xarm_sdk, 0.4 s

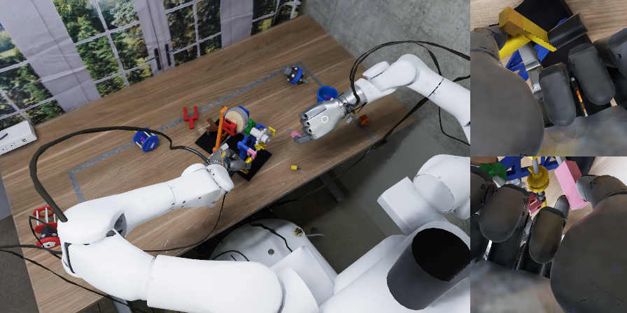R 367 -200 193, 49 26 -83, -9 -93 -35, 13, tips -53 -143 232, -53 -165 234, -24 -130 145, -1 -129 144, 15 -131 138. L 404 -22 128, -31 -58 -75, 85 19 -49, 15, tips -52 156 219, -53 180 219, -26 152 124, -7 162 127, 13 158 114. Camera -15 290 1093, 42 -27 -87, -54 -84 0
right.set_servo_cartesian([366.6, -199.6, 192.9, -157.3, -25.9, -15.8])
right.set_gripper_position(116)
right.move_thumb(-53.3, -143.1, 232.0)
right.move_index(-53.5, -164.7, 233.6)
right.move_middle(-24.3, -130.2, 144.8)
right.move_ring(-1.3, -129.1, 144.3)
right.move_little(15.1, -131.5, 138.4)
left.set_servo_cartesian([404.0, -21.7, 127.6, -146.7, 25.8, 118.3])
left.set_gripper_position(135)
left.move_thumb(-51.8, 156.4, 218.8)
left.move_index(-52.9, 180.4, 219.3)
left.move_middle(-25.7, 152.1, 124.4)
left.move_ring(-7.4, 162.0, 127.1)
left.move_little(13.5, 157.7, 113.7)

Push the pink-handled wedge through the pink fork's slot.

right.set_servo_cartesian([366.5, -199.4, 193.0, -157.3, -25.9, -15.7])
right.set_gripper_position(0)
right.move_thumb(-53.9, -142.3, 232.4)
right.move_index(-53.6, -164.9, 233.6)
right.move_ring(-1.3, -129.1, 144.4)
left.set_servo_cartesian([404.5, -20.6, 135.2, -147.4, 23.3, 117.7])
left.set_gripper_position(0)
left.move_thumb(-52.1, 155.9, 219.0)
left.move_index(-53.0, 180.7, 219.4)
